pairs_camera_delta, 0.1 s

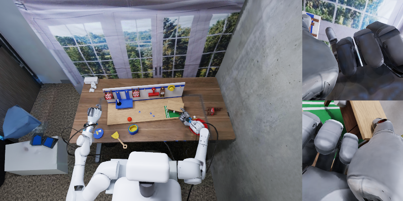R 268 90 1490, -64 -65 41, 3 -56 -83, 37, tips -58 -135 244, -55 -180 244, -21 -128 155, -1 -126 152, 16 -134 143. L -435 58 1286, -51 -42 75, 30 -90 -31, 30, tips -72 153 216, -71 190 216, -33 154 119, -11 157 116, 4 170 108. Camera 1381, 0 -55 -83

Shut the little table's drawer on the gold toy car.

R: position x=-2 y=+4 z=+3 rotation rx=-0.4 ry=-0.1 rz=-0.2 grip=-37 thumb thumb_x=+0 thumb_y=+1 thumb_z=+0 index index_x=+0 index_y=+0 index_z=+0 ring ring_x=+0 ring_y=+0 ring_z=+0 | L: grip=+3 thumb thumb_x=+0 thumb_y=+0 thumb_z=+0 index index_x=+0 index_y=+0 index_z=+0 middle middle_x=+0 middle_y=+0 middle_z=+0
